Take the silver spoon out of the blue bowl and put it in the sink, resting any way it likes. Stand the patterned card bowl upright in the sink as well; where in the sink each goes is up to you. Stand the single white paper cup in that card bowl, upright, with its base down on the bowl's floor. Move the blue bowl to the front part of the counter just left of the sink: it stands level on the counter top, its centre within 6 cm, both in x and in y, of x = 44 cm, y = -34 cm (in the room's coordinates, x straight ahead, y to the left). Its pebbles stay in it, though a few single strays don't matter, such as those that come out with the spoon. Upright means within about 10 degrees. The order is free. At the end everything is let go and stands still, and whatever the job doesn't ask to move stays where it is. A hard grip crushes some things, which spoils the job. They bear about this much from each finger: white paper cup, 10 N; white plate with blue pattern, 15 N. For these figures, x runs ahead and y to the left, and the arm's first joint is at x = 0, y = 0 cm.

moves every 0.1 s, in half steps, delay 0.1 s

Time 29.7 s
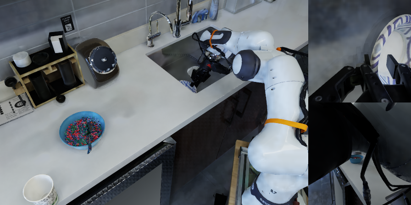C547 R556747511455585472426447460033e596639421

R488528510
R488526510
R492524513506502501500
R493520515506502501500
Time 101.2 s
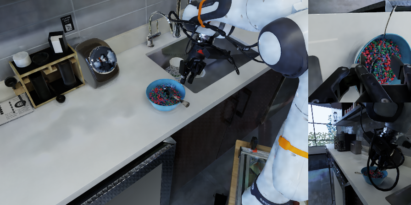C547 R535683446473590467424459450045e584572364

R511480441487498492500
R509488453491498494500
R507494461493500495500
R504500466495500495500
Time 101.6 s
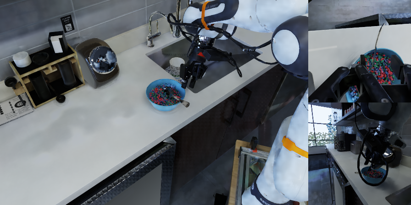C547 R535682438475590463424459451045e588570361

R503500472497500495500
R500502476
R500502480
R499502484
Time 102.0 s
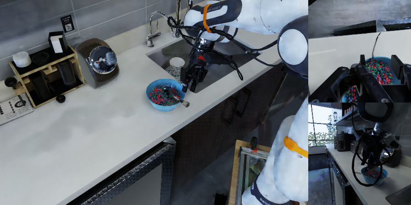C547 R535683434476589461424458451045e590570360

R500502488
R501498494
hold
R502496502
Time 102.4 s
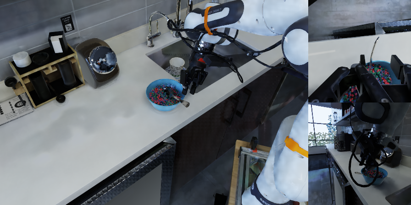C547 R535684432476589461424458451045e592570359

R502496502
R501496504
R502496502
R502498502
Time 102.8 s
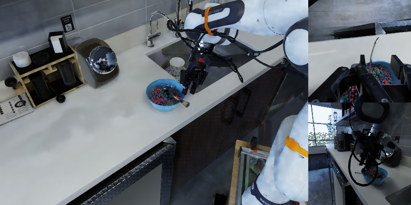C547 R535683432477589461423459451045e592570359

R502498502
R504500503
R504500503
R504500503
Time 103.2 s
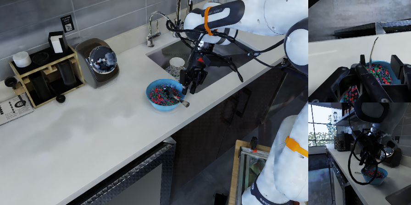C547 R535683432477590462423459451045e592570359

hold
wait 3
R495518493498498500500
R492534488498496500500
R492540486
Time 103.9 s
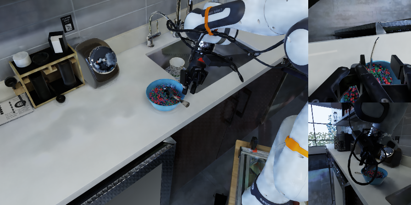C547 R535684432478589461423460451045e592570359

R490546488
R488544490
R485540491
R485536493
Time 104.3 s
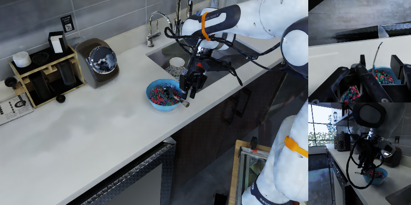C547 R535689430480590461423461450045e590570359

R485530495
R487528496
R485528495
R485528493
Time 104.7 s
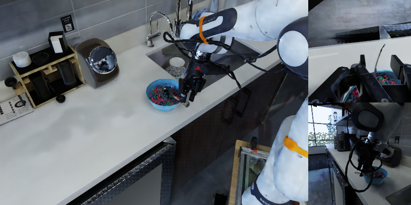C547 R535692429480590461423461450045e589570360

R485526495
R486520497
R488516500
R488512500
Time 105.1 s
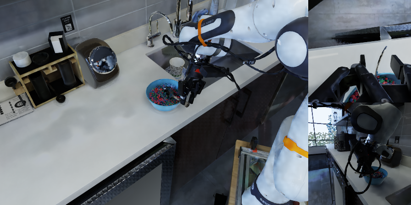C547 R534693428480590461423461450045e588570360

R487512502
R488512500
R492510501
R496508501
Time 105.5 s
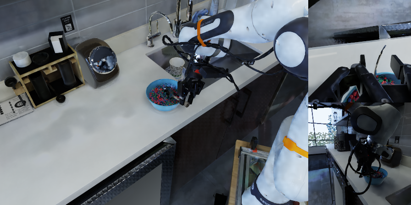C547 R533694428478589461423459450045e587570360

R500504502
hold
R502498502
R502496502
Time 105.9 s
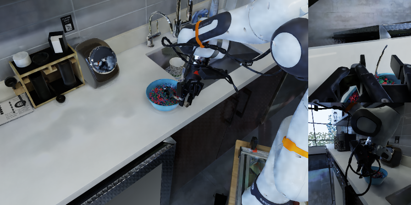C547 R533695428478589461423459450045e586571361

R500496502
hold
R498496500
R498496500
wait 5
R500498498500500500460
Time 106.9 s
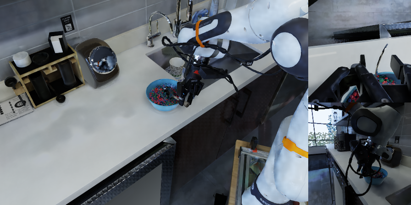C547 R533695428478589461423459450045e586571361

R500498498500500500460
R500498498500500500460
R500498498500500500469
R500498498500500500479
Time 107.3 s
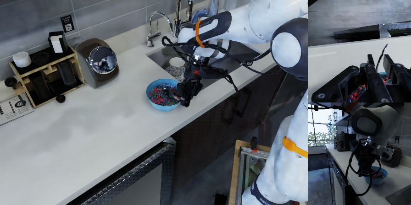C547 R533695428478589461424459450013e587571361

R500498498500500500488
hold
hold
hold
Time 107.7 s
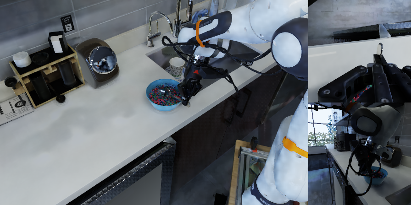C547 R533695428478589461424459450004e587571361

hold
hold
hold
hold
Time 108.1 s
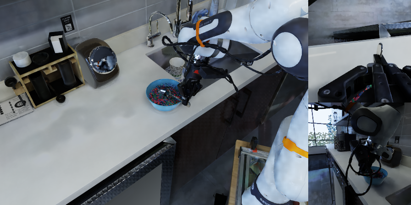C547 R533695428478589461424459450004e587571361

hold
R506476491
R511452484
R514424478
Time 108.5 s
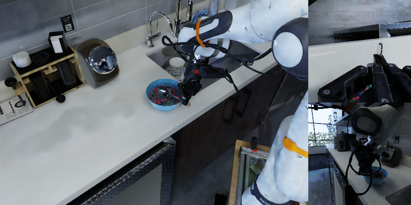C547 R533693428478590461423460450004e590570360

R515404474
R515398474
R515400476
R513432482
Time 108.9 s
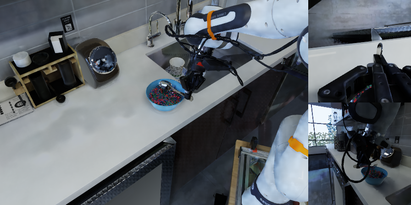C547 R534680425478589461424459450004e599569355

R512462490
R511486496
R509500498
R509506498499500494497
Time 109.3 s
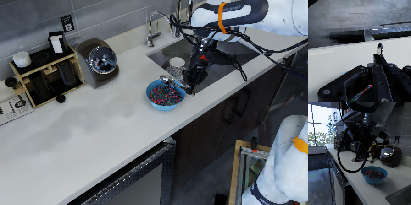C547 R535674424476589461424458450004e605569353

R506504499
R506504503
R503502505
R501502504
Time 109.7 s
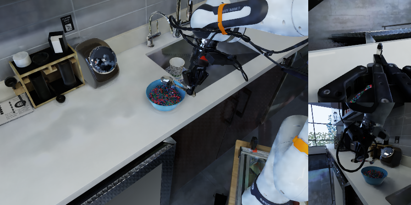C547 R536675423478589461423459450004e605568352

R499502504
hold
hold
R499498504
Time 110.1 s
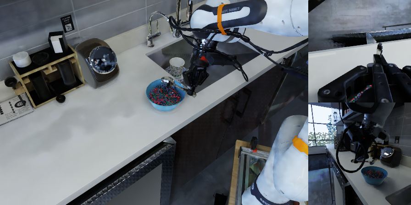C547 R536675423478589461423460450004e604568353

R499496504
R499496504
hold
hold
hold
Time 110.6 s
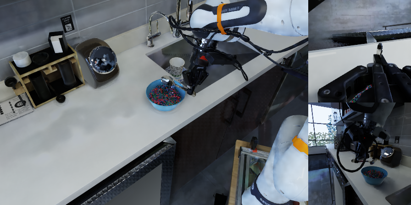C547 R536675424478590461423460450004e604568353

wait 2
R506504523500508500497
R514508547502516498497
R519512575503526496497
R520516591505534497497
R517518599507536497497
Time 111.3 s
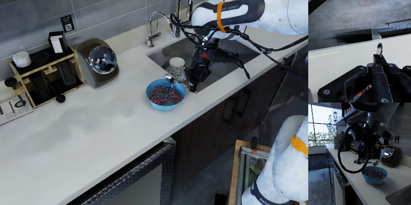C547 R539675431477591464418462457004e601569355

R514520602507538497497
R514522604507538495497
R514522604507538495497
R513522606509540496497
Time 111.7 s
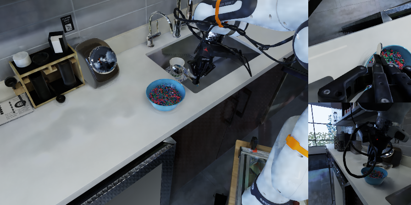C547 R543677444475592470411466471004e595569359

R515522608509540496497
R517520609509540496497
R518520611509540496497
R520518613509540496497
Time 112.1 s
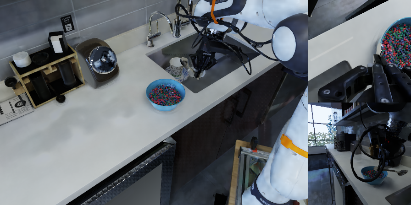C547 R547680458473594478406469486004e587572364

R520518611509538496497
R522520614509538496497
R522520614511540494497
R524520614511540494497
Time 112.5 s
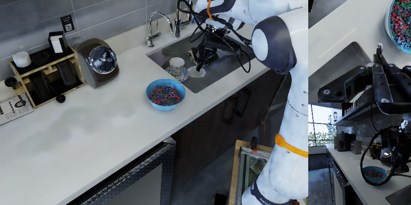C547 R550682472472595485404472503003e580575370

R524520614511540494497
R524520614511542494497
R525518610511540494497
R527524609512542492497
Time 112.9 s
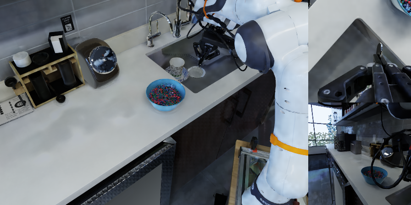C547 R554685486473596493405475519003e574580377

R527528611512544492497
R523526598511538494497
R525532596511536494497
R527538596511538494497
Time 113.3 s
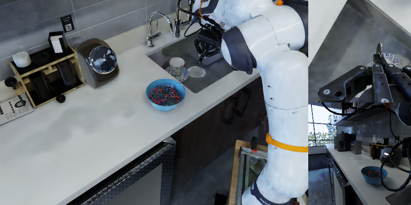C547 R557690497476597500409478535003e568586384

R525534588511534494497
R523546586509530496497
R521556583509526498497
R521564585509524498497
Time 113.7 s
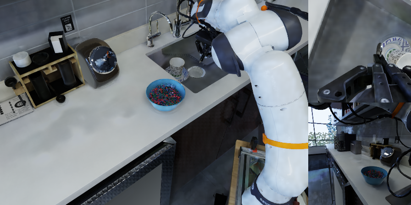C547 R561698506479598504414480547004e565594390

R518548570509518498497
R517554564511518498497e499546540
R514560559510518500497e501544539
R512568557510520500497
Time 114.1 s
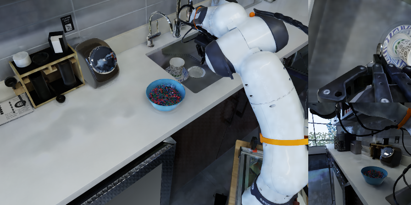C547 R564708513482598506417482553004e563602397

R511550549510518502497
R511554549510518500497
R511560549510518500497
R511570551510520500497
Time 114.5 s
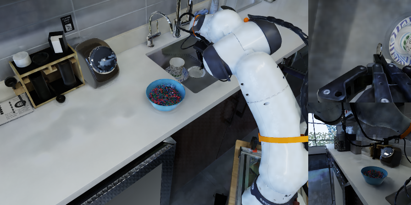C547 R565719516483598508421482559004e563608402

R510554545510518500497
R510558545510514500497
R509562542510514500497
R507560542510512500497
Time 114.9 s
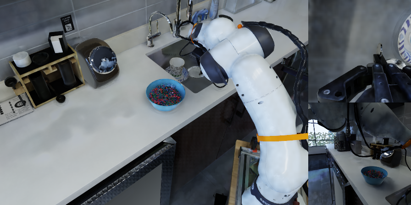C547 R567731518484598509424482563004e562616406

R507566540510510500497
R505562538510508500497
R504556535510506500497
R502538533510506500497
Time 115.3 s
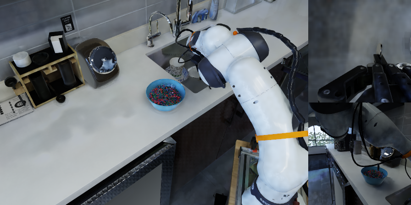C547 R567743519485598509426483565003e562623409

R502528533510504502497
R500520533512504502497
R502514533512504502497
R502510531512504502497
